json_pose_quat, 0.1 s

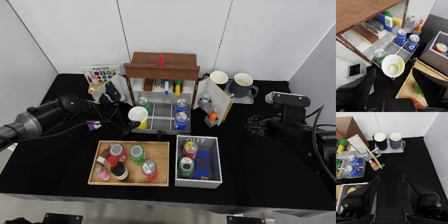R 283 -319 213, 67 -4 -74, -10 -99 -3, 61. L 361 95 133, 42 -54 -73, -79 -61 0, 93. Camera 21 -49 638, 57 1 -82, 2 -100 0
{"right": {"position": [0.283, -0.319, 0.213], "rotation": [0.004, 0.932, -0.051, 0.358], "gripper": 0.061}, "left": {"position": [0.361, 0.095, 0.133], "rotation": [0.164, 0.835, -0.408, 0.331], "gripper": 0.093}}

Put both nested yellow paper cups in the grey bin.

{"right": {"position": [0.284, -0.330, 0.227], "rotation": [0.009, 0.922, -0.054, 0.383]}, "left": {"position": [0.363, 0.093, 0.134], "rotation": [0.166, 0.833, -0.408, 0.334], "gripper": 0.094}}
